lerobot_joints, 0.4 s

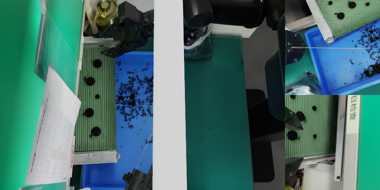R joints 11 -5 5 -127 -6 55 -4, 481 -192 278, 81 5 -58, 6 -100 0, 58. L joints -122 67 -143 -140 9 43 -40, 371 238 334, 25 -8 -97, -88 39 -26, 1. Camera 345 203 1122, 0 -25 -97, -100 -2 0
{"right_j1.pos": 10.6, "right_j2.pos": -4.6, "right_j3.pos": 4.8, "right_j4.pos": -127.3, "right_j5.pos": -6.5, "right_j6.pos": 55.1, "right_j7.pos": -4.4, "right_grip.pos": 56, "left_j1.pos": -121.9, "left_j2.pos": 66.9, "left_j3.pos": -142.6, "left_j4.pos": -140.4, "left_j5.pos": 8.9, "left_j6.pos": 43.5, "left_j7.pos": -40.2, "left_grip.pos": 1}

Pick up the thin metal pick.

{"right_j1.pos": 9.9, "right_j2.pos": -3.9, "right_j3.pos": 5.7, "right_j4.pos": -127.7, "right_j5.pos": -6.9, "right_j6.pos": 56.1, "right_j7.pos": -5.5, "right_grip.pos": 45, "left_j1.pos": -121.9, "left_j2.pos": 66.9, "left_j3.pos": -142.6, "left_j4.pos": -140.4, "left_j5.pos": 8.9, "left_j6.pos": 43.5, "left_j7.pos": -40.2, "left_grip.pos": 0}
